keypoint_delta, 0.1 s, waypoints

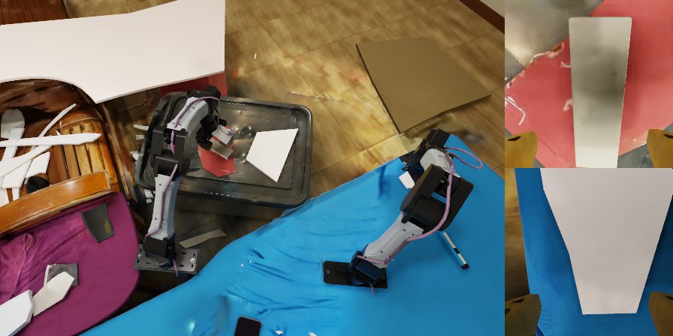R 610 927 469, 35 91 22, 35 9 -93, 74. L -143 956 627, 10 100 1, -51 6 -86, 75. Camera 1029, 1 89 46, 100 -1 0

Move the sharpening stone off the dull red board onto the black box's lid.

R504496499513499500512494490 L501500500504500505497500498
